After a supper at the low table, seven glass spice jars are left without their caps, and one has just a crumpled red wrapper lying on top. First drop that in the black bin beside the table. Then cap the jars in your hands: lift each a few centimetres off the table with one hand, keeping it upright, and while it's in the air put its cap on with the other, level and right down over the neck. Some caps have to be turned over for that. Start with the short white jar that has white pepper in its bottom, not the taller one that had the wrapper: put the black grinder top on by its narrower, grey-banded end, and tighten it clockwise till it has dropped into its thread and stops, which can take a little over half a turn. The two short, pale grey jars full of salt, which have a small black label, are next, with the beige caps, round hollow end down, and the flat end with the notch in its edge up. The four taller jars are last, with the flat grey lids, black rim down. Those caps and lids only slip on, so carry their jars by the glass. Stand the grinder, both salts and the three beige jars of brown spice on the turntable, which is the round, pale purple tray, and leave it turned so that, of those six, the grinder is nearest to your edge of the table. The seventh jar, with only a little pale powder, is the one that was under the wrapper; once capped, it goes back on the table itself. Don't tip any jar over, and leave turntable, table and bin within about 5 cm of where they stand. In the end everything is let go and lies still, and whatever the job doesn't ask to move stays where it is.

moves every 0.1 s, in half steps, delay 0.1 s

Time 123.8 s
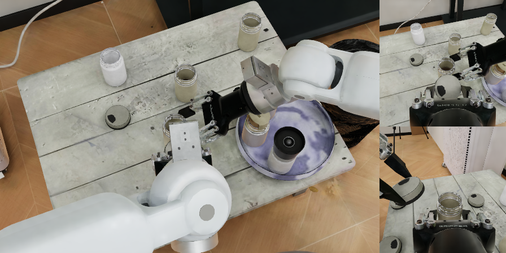C563 R492713357418555488485499599051e635656332 L497699341493583556599501512056e423616258

L498502521502500501490
L493504543504500502490
L486508555506498502490
L486510555506498502490
L487510553506500502490
L488510551
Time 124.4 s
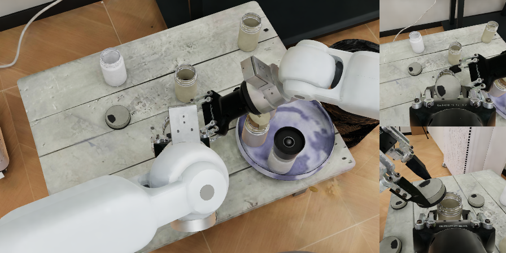C563 R492713357418555488485500599051e635655332 L496699352492580559599501512056e425617261

L490508530
L494510515
L498514504
L498516504e500518500
L497512507e500518500
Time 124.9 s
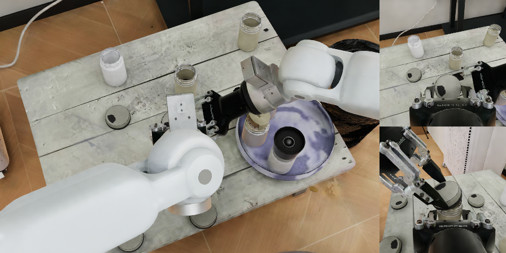C563 R492713357418555488485500599051e635655332 L495702357492579560599502512056e426618263

L496508509
L496504509
L497504507
L497504507
L497502507
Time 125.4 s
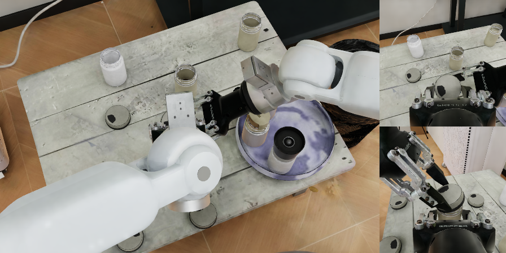C563 R492713358418555488486499599051e635655332 L494703359492580560599501512056e427620264

L496502509
L496500509494498500490
R500498496 L494500509486498498490
L494496510482500497490
L494494510479500498490
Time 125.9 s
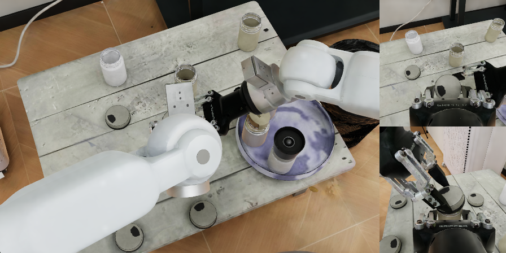C563 R492713358418556488486499599051e635655332 L495704359493584553599501512056e428619266

L494494510479498498490
L495492513479498498490
L495494511482498497490
L495496511486498498490
L495502507489498500490
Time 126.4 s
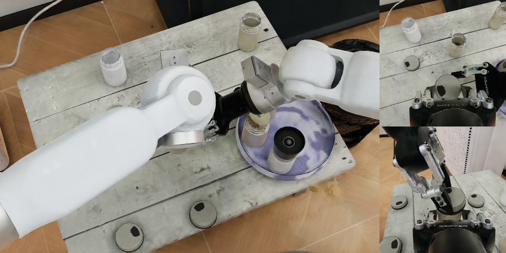C563 R492713357418555488485500599051e635655332 L494705359495594534599501512056e432615271

L496504505494500500490
L497508501
L497512497
L497512497
L497508497
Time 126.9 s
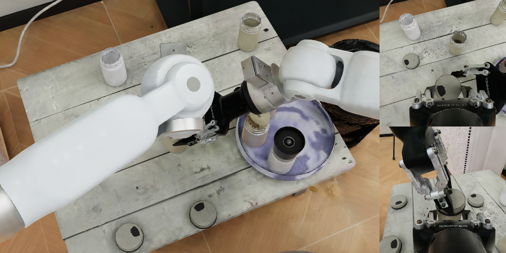C563 R492713357418555488485500599051e635655332 L494707359495595532599501511056e433615272

L496504498
L496504498
L496504498
L496504498
L496504498
L496504498
hold
Le501492503
Le501492503
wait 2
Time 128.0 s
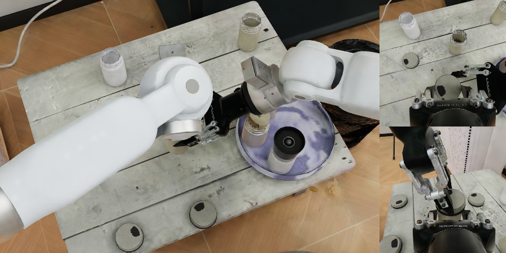C563 R492713357418556488485500599051e635655332 L494707359496595532599500512056e433615272

hold
L498500499499500502519
L498500499499500502519
R497498501 L500484494499500502516
R502506501 L508460490501500498505
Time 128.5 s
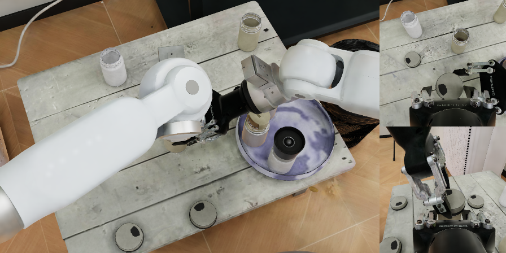C563 R492712358417555488485499599051e636655332 L493708357494595531599502512073e432614272

R523492503 L514450476
R543478507 L516450461
R559464513 L520474461
R561458514501504498490 L519492469
R564458513 L517506468
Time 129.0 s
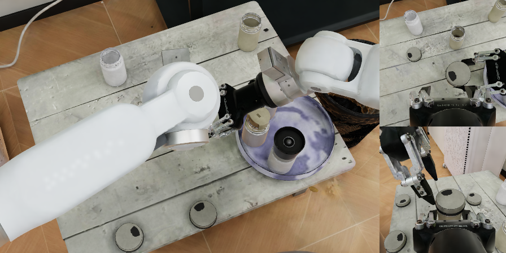C563 R500707359418555488486500599051e642651330 L496700350495595531599501513073e430611269

R540472508 L511506479
R539474509 L511506479
R551468508 L512508475
R565458516 L517512468
R540472512 L513506479
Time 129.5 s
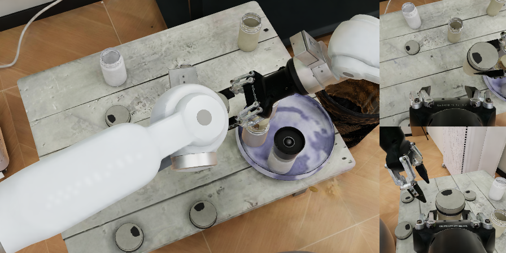C563 R513699360418556488486500599051e652645326 L498703344495595532599501513073e429612267

R534478507500504500490 L514510471
R542476504 L516514461
R554474511 L523520449
R553474513 L525520450
R551478512502504501490 L523520449
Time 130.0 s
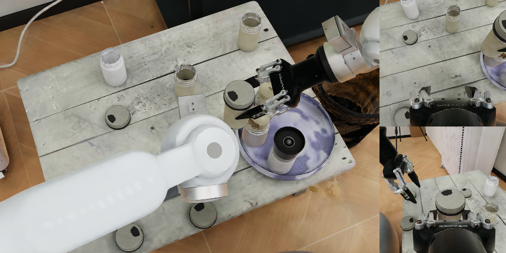C563 R524692362418556490488500599051e659639321 L502707335495595532599501513073e428614266

R553482513 L524520447
R556492510501504498490 L523522449
R558500511 L523522449
R558502511498504499490 L521528453e502502505
R559504513 L519530458e505500509
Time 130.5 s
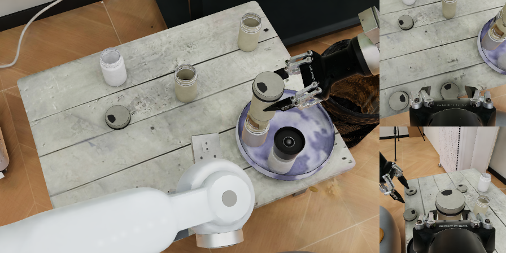C563 R536689364417556492490500599051e667634315 L506713323495595532599501513073e428617266

R561506514501506498490 L515532469
R561508514501506498490 L513532479
R550522510 L509532489
R542540508498504499490 L507528494
R528556505 L504522500e507494509
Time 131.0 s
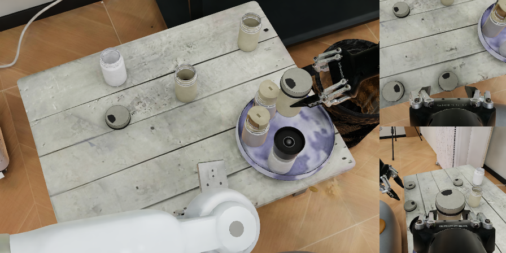C563 R549691367417555494492499600051e672630309 L508721317495595532599501512073e429620268

R520564504 L504518502e508488512
R510564502 L500512504
R505566498 L502510505
R503564499 L505506504
R503562499 L506502502
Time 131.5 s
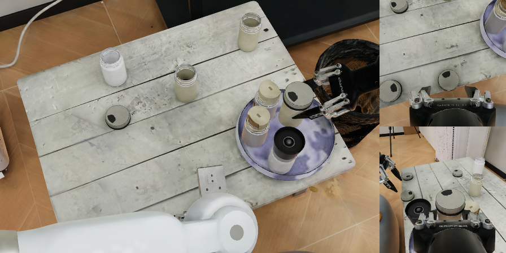C563 R552706368417556495493499600051e671633309 L508726317495595531599501512073e430619270

R504540500 L504498502
R504536500 L506496502e504482506
R504536502 L506496502e504480506
R503532499e496518498 L501496503
R503526499e497518497
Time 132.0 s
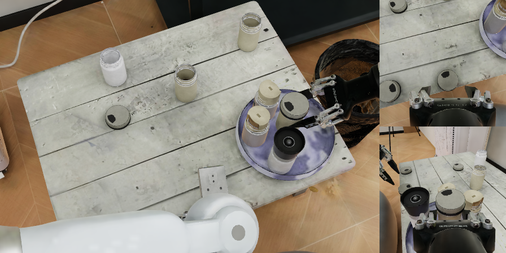C563 R552713368417556495493500600051e670636310 L509726317495595532599501512073e431618270

R502522501
R502522501
R501518503
R502518501
R503518499 Le503486503
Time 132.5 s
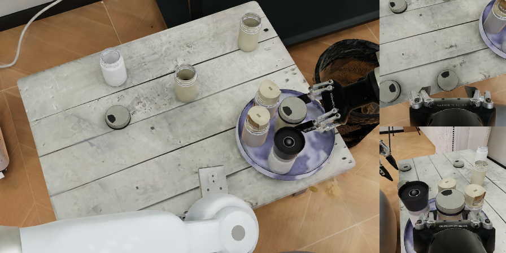C563 R552717368417556495493500600051e669639311 L509726317495595532599501512073e431618271

R504520500 Le503486503
R502520501
R502516501
R503510499
R504506500
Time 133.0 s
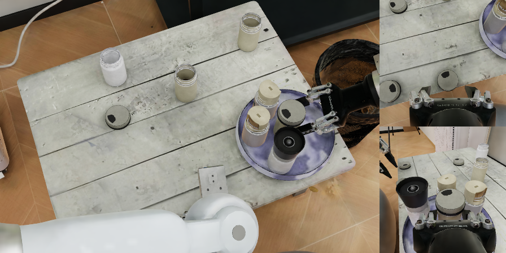C563 R552720368417556495493500600051e668640311 L509725317495595532599501512073e432616271

R504506500
R504506500
R504506500
R502504501
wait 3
R502502501500500500514
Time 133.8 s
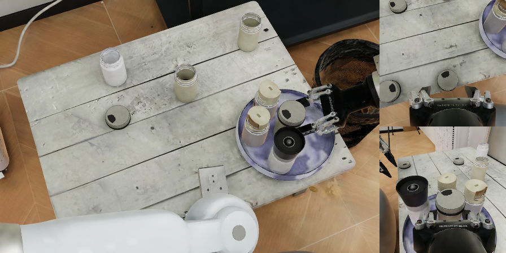C563 R552720368417556495494500600051e669639311 L509726317495595532599501512073e432616271

R500500500500500500511
R515488500500500500509
R530478499
R550458503
R559442504
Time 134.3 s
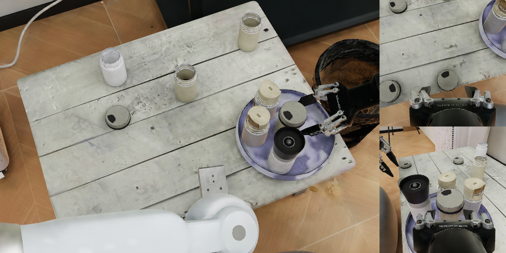C563 R557718367417556494494501600060e670637309 L509726317495595532599501512073e432616271

R534422512
R503410514502498501500
R469432518
R455464525
R445488525502496501500
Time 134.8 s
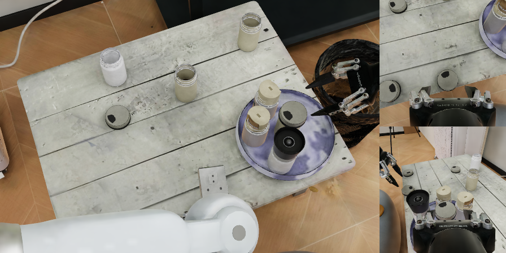C563 R560702371418556494493500600060e673632307 L509726317495595532599501512073e432616271

R444492527
R443494529499496502500
R446494528
R445494529
R445496529e459536533
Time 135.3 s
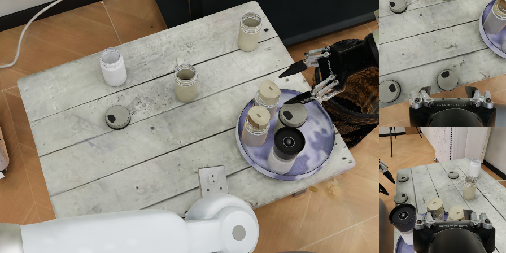C563 R545701378418556492491500600060e663640317 L509726317495595532599501512073e432616271

R443496529502498501500e457538532
R444496527
R445498525499496502500
R446498528
R446502528
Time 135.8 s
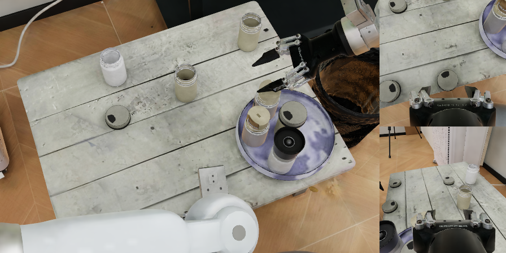C563 R533701384417556491489499599060e654646324 L509726317495595532599501512073e432616271

R446508526
R447512524499498502500
R447516524
R452522524500496500500
R452522522
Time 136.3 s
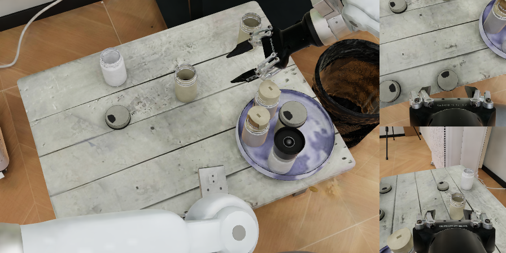C563 R519704391417555490487499599060e641650331 L509726317495595532599501512073e432616271

R471514514
R477514510
R476516512
R478514506
R483510506
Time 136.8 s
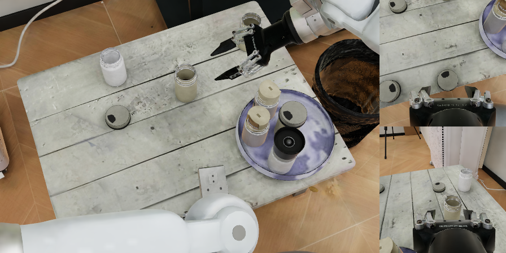C563 R513708394417555490487499599060e633652335 L509726317495595532599501512073e432616271

R484510508500498500500
R483510504
R485508505
R490508504
R488506504
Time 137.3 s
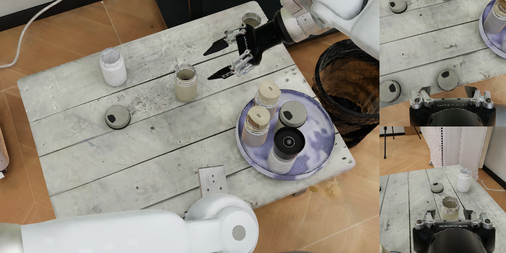C563 R509710396417555489487499599060e628653336 L509726317495595532599501512073e432616271

R488508502
R488508502
R493506501
hold
hold
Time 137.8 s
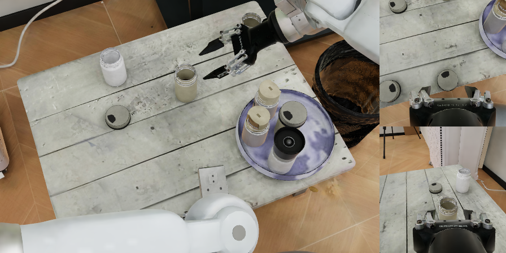C563 R508711397417555489487499599060e625654337 L509726317495595532599501512073e432617271

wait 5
R494510498500498500510 L500508506498500499500
R488520497500496500510 L500518511
R478534495498498499508 L498530514
R476542497 L499536513
R484530498 L499524508
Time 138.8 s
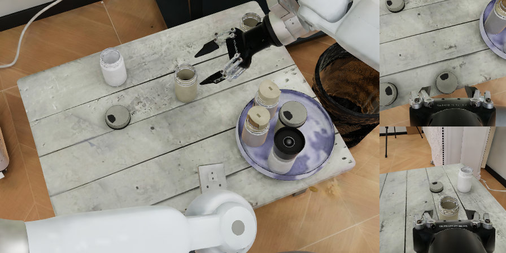C563 R504716396417555487484499599070e621655338 L509730320496595531599500512073e433618272

R486526498 L498520506
R485524500 L499522508
R486522497 L496520505
R490518498 L497516503
R489516500 L498514504
